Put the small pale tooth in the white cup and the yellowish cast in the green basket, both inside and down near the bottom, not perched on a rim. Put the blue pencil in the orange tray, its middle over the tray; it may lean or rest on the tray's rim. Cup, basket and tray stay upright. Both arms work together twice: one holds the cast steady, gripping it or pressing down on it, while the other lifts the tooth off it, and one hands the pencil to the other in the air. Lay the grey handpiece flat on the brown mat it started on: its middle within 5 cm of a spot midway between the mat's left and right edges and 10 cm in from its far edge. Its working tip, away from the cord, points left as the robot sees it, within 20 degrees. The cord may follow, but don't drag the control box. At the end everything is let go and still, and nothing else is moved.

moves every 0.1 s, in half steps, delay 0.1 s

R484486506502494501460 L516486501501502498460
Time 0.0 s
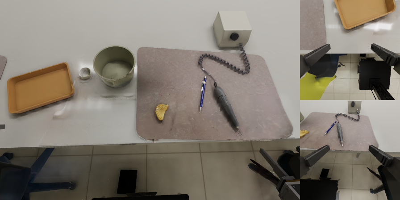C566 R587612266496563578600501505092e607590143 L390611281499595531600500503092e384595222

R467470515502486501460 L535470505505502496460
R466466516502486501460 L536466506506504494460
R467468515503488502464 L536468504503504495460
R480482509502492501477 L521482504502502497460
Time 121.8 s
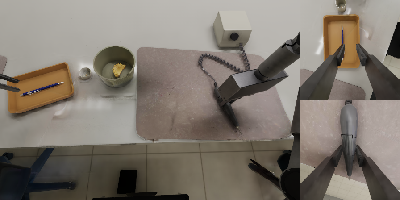C566 R568636308489599496595511529028e569578246 L400613314537592515536501407026e379575243

R492452523
R491464537
R495480523
R498494506
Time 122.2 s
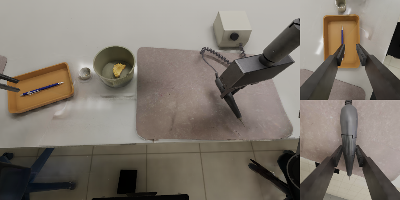C566 R567627313489599496595511530028e569573251 L400613314537592515536501407026e379575243

hold
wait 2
Re500500500
R501500503500504500490e500500500
R500502504501512498490e497498501
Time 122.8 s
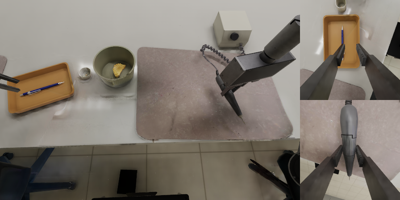C566 R567626314489599497595511529028e569572252 L400613314537592515536501407026e379575243

R498502506501518498490e496500500
R498502511501522498490e497498501
R498502515502526497490e497496501
R496502517502530497490e494496501
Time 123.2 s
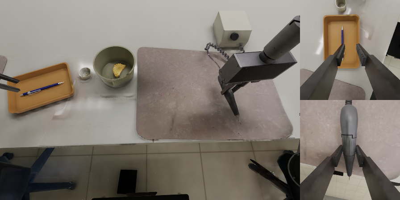C566 R568627315491600499599510514028e568572251 L400613314537592515536501407026e379575243

R498502518504534498490e494496501
R497502519504538498490e494498501
R496502521503540499490e494496501
R496500521504542500490e493496500
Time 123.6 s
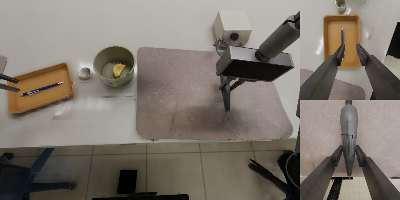C566 R567628319493600503599508487028e567571251 L400613314537592515536501407026e379575243

R495500523506544499490e491498499
R496502526506546499490e493496500
R496500526506548502490e493496500
R494498525506548502490e491496499
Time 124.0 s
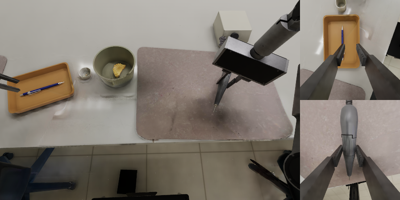C566 R566628324495600509588508454028e565571251 L400613314537592515536501407026e379575243

R494498525508548503490e491498499
R493498526510550504490e491498499
R493500526507548504490e493496500
R494498525507546504490e494494501
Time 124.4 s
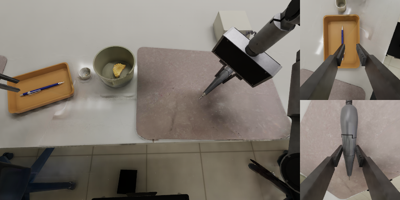C566 R564628330498599515565513425028e564570251 L400613314537592515536501407026e379575243

R494496525508546505490e491498499
R494496525509544508490e491498499
R493496522509542508490e491498499
R493496519507540507490e493498500
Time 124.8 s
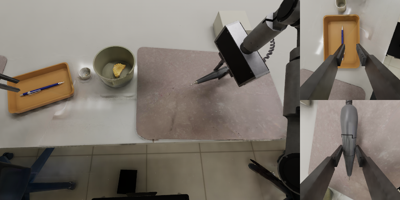C566 R563627335500598521534520408028e562569251 L400613314537592515536501407026e379575243

R493496519507536507490e494496501
R494494520507532507490e494496501
R494496517506530506490e494496501
R496496514506526506490e496498500
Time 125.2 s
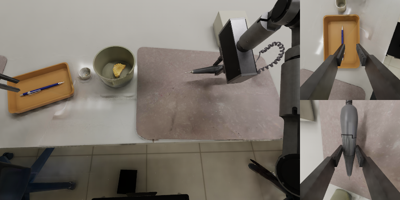C566 R562626339502596526507526404028e561569251 L400613314537592515536501407026e379575243

R495496511506522506490e497500498
R496498510505518503490e497500501
R497498508503512502490e497498501
R500498504501506503490e499498502
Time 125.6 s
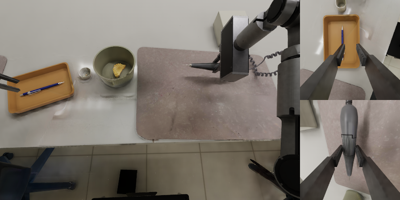C566 R561626341503596529492529405028e560569251 L400613314537592515536501407026e379575243

Re500498500
hold
hold
hold
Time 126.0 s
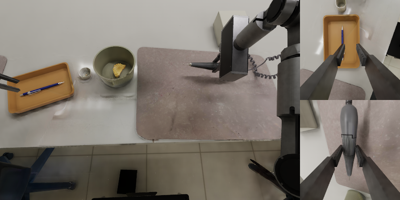C566 R561626341502596529490529405028e560569251 L400613314537592515536501407026e379575243

hold
R500512500
R500524500
R500528500
R500518500
R500514500
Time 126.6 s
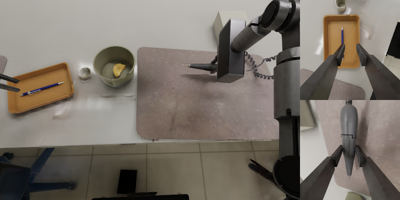C566 R560630342502595530490530405028e560569250 L400613314537592515536501407026e379575243

R500520500
R501520498
R501516498
R500514500
